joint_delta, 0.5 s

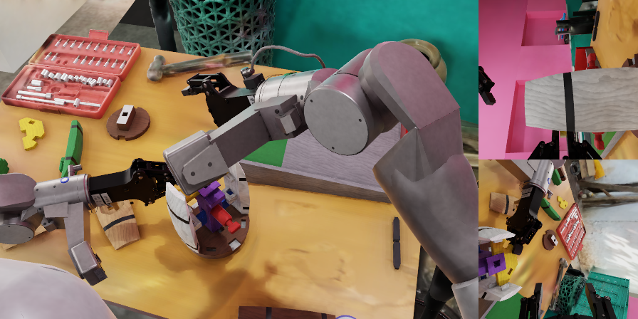R joints 27 45 -32 -115 -24 -13 55, 429 -37 273, 38 73 -56, 41 41 81, 57. L joints -39 42 85 -73 52 -20 41, 424 14 133, 37 -93 -1, 1 2 -100, 9. Camera 12 -202 725, 60 17 -78, 19 -98 -8

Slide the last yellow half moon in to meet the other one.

R500500500500500500500501 L503517502492503498509509
